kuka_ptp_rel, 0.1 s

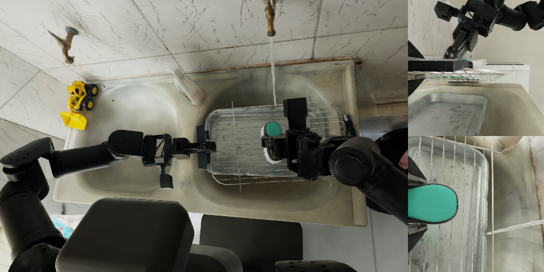R joints -10 -64 26 -129 -118 42 -48, 357 -168 106, 41 38 -83, 19 -92 -34, 50. L joints 111 123 67 -107 -42 -18 30, 329 23 123, 9 -99 -11, 0 11 -99, 15. Camera 145 -196 867, 27 30 -91, 8 -95 -29

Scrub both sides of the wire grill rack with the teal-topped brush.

R: PTP_REL {A1 -1.65, A2 2.24, A3 1.45, A4 -0.55, A5 -0.20, A6 0.52, A7 -2.04}
R: GRIP(1.4)
L: GRIP(0.0)
